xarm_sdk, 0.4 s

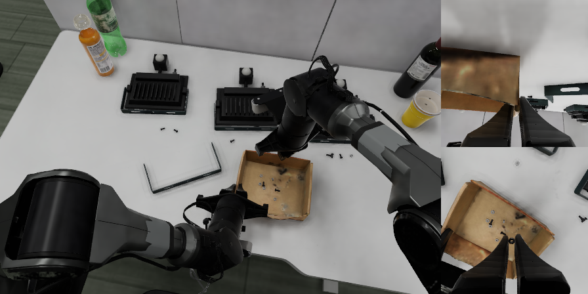R 323 -106 115, 1 0 -100, 54 -84 0, 6. L 240 -20 50, 73 -4 -68, -2 100 -8, 6. Camera 13 -28 705, 45 9 -89, 19 -98 0
right.set_servo_cartesian([323.1, -106.1, 114.7, 179.8, -0.7, 33.0])
right.set_gripper_position(55)
left.set_servo_cartesian([240.5, -19.7, 50.3, -173.1, 46.7, -174.1])
left.set_gripper_position(53)

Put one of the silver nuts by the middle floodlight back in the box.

right.set_servo_cartesian([295.8, -132.2, 33.7, 179.6, 0.0, 33.0])
right.set_gripper_position(12)
left.set_servo_cartesian([240.5, -19.7, 50.3, -173.2, 46.8, -174.1])
left.set_gripper_position(28)
